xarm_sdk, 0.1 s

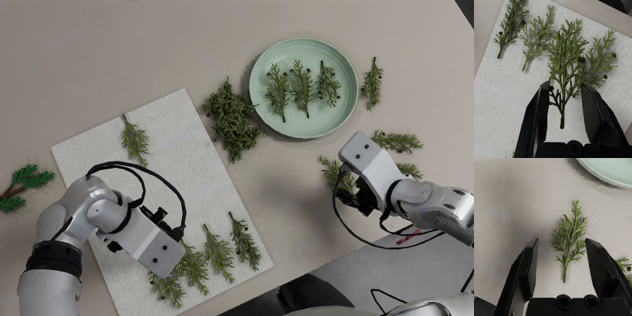R 237 -194 53, 55 30 -78, 45 -89 -2, 44. L 236 114 88, -35 -33 -88, -45 88 -15, 29. Camera 89 54 926, 27 -11 -96, -36 -93 0
right.set_servo_cartesian([236.6, -194.1, 52.9, -178.5, -38.8, 26.0])
right.set_gripper_position(454)
left.set_servo_cartesian([236.0, 113.7, 88.1, -170.3, -27.1, -157.4])
left.set_gripper_position(297)

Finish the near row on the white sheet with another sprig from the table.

right.set_servo_cartesian([234.3, -205.3, 50.0, -179.1, -38.7, 22.1])
right.set_gripper_position(463)
left.set_servo_cartesian([223.3, 149.7, 85.2, -172.3, -25.0, -167.0])
left.set_gripper_position(0)
